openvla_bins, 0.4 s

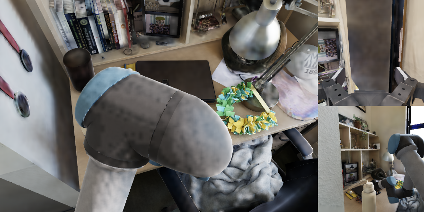R 23 -56 900, -1 -42 91, 0 91 42, 85. Camera 787, 0 -54 -84

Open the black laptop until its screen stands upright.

128 120 121 128 128 128 254
